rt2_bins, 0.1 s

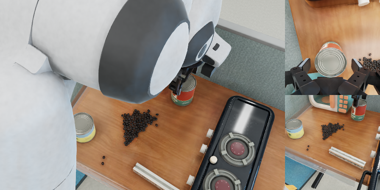R 525 -18 88, -1 0 -100, -99 10 1, 85. Camera 10 -169 851, 46 26 -85, 49 -87 0

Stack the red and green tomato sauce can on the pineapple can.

0 128 128 126 128 128 128 0
